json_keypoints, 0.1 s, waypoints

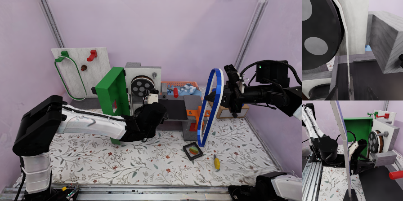R 216 -190 335, 17 96 -20, 98 -17 1, 2. L 329 -5 195, 97 -14 -21, -16 -99 -4, 40. Camera -174 6 647, 77 1 -64, 0 -100 -1
{"right": {"points": [195.1, -305.4, 359.1, 204.7, -187.7, 335.0, 226.5, -191.6, 335.1]}, "left": {"points": [212.8, 12.8, 220.5, 324.1, -34.1, 193.7, 333.4, 25.0, 195.8]}}

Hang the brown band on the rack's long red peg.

{"right": {"points": [195.1, -305.7, 358.4, 205.5, -188.2, 334.0, 225.2, -191.6, 334.1]}, "left": {"points": [213.6, 13.2, 220.2, 325.8, -33.0, 196.2, 334.3, 26.4, 196.8]}}
